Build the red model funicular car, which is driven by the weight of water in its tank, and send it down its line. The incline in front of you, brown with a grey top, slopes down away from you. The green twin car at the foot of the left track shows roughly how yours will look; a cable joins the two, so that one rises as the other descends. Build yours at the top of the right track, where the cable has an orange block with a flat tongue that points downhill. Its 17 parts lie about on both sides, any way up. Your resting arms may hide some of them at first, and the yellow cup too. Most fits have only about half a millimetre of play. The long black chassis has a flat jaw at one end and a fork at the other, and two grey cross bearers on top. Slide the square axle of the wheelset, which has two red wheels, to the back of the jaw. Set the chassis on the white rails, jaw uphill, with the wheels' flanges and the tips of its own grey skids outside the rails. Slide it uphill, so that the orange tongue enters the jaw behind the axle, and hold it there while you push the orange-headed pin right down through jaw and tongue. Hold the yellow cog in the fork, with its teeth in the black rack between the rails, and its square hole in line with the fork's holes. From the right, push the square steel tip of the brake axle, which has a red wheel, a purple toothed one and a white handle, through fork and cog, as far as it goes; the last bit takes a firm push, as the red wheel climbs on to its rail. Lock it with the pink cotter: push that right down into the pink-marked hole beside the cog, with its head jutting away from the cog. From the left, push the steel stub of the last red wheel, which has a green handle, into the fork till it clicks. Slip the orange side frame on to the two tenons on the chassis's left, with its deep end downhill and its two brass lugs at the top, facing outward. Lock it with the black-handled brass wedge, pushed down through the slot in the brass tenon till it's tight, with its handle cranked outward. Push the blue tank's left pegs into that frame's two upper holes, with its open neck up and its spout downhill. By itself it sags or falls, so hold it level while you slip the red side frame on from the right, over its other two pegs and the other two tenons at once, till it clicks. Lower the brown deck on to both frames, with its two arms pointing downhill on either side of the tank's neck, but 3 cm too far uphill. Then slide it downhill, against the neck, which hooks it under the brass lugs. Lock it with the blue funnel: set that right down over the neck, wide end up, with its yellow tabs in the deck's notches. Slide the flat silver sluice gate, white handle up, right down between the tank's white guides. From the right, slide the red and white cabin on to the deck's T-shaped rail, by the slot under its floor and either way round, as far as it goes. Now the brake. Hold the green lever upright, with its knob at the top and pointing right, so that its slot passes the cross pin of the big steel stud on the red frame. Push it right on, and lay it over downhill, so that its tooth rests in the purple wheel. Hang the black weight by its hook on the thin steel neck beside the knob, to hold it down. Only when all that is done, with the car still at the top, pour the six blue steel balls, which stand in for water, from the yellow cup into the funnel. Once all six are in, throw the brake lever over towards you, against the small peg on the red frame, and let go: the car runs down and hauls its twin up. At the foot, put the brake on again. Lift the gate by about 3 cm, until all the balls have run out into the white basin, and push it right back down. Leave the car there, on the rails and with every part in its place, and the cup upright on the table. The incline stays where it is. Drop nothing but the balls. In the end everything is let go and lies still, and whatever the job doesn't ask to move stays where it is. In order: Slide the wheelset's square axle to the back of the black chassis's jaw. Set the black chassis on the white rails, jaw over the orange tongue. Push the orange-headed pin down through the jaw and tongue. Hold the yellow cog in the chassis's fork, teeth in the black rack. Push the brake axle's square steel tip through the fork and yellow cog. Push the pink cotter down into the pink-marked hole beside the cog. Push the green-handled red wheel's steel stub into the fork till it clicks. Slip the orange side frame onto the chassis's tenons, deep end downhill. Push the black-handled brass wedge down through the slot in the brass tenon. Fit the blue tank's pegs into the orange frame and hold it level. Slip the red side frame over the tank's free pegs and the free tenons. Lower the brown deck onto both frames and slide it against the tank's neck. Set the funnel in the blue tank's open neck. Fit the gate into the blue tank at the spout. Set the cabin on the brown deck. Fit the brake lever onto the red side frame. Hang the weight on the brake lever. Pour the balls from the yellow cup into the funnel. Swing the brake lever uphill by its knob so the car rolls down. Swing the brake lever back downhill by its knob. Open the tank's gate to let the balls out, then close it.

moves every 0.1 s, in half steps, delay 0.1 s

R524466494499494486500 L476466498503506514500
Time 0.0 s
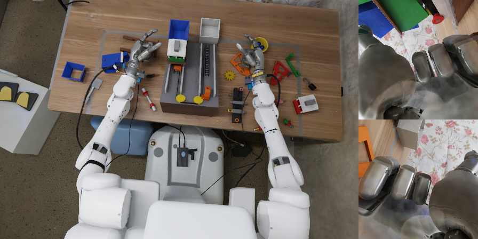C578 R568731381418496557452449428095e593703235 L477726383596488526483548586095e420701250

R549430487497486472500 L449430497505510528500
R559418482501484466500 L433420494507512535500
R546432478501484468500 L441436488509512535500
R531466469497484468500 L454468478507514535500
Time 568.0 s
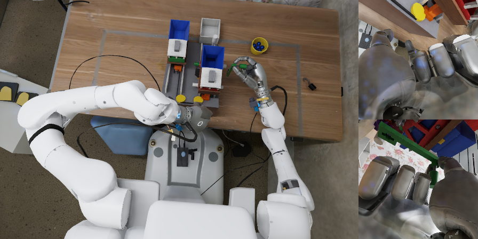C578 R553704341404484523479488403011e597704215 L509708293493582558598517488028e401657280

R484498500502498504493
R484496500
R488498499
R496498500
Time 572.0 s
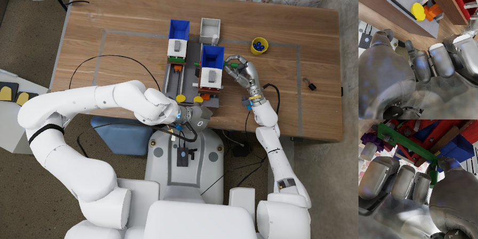C578 R544703342403483520482487402011e596705216 L509708293493582558598517488028e401657280

R492500501
R494500501
R496500500
hold
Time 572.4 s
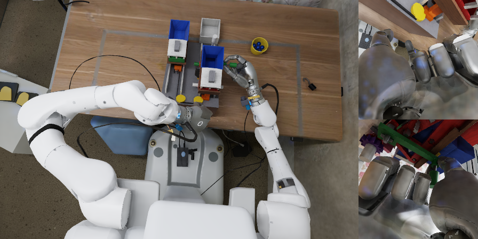C578 R543703342404483520482487403011e596705216 L509708293493582558598517488028e401657280

hold
R499500510486496503493
R501500516476494506493
R501498514478494504493
R501498512482498502493
R501500512482500502493
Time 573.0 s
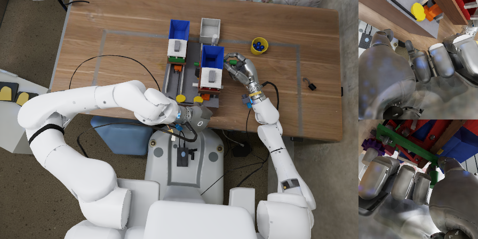C578 R543703345404482520486473405011e599703215 L509708293493582558598517488028e401657280

R501500512482500502493
R501500512482500502493
R501500508488500499493
hold
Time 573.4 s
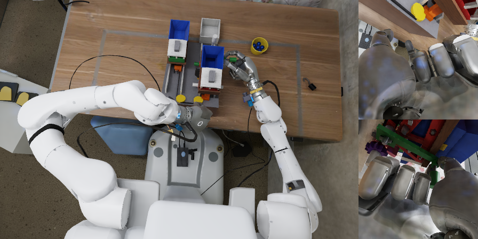C578 R544703348404483522486461409010e602701214 L509708293493582558598517488028e401657280

hold
hold
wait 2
R507502509486500505493
R512504519471500511493
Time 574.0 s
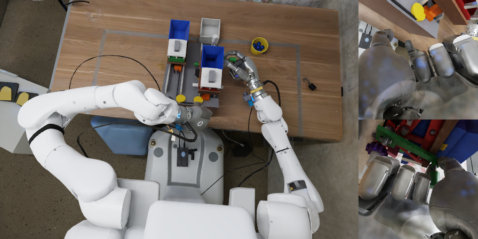C578 R544703348404484522486458410010e603700214 L509708293493582558598517488028e401657280

R508506525465500507493
R505508528464500503493
R503510530464500501494
R503512528462500502494
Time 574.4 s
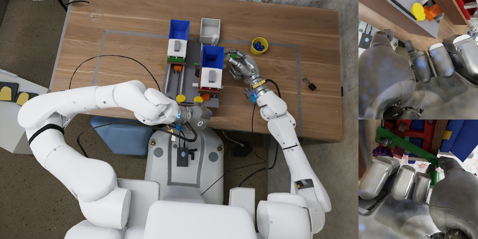C578 R545705353405484527489436424010e608697216 L509708293493582558598517488028e401657280

R503514528462500502494
R502514526464500501494
R502516526464500501494
R504518526464498501494
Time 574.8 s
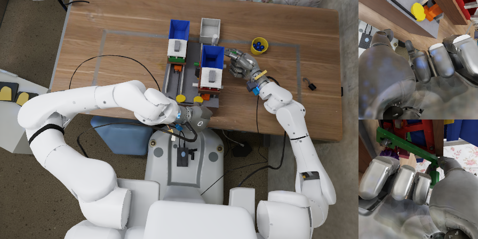C578 R545709358405490531491418444010e610694224 L509708293493582558598517488028e401657280

R504522524462498504494
R504524524462500504494
R504526522462500502494
R502528522462500502494
